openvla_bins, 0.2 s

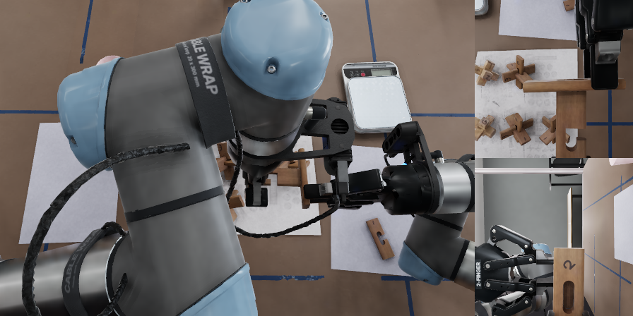R 111 54 534, -100 5 4, 6 36 93, 28. L 24 25 534, -1 35 94, -1 94 -35, 28. Camera 809, 1 -34 -94

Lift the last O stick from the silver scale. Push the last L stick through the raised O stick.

121 128 128 129 122 133 1 128 128 128 128 128 128 1
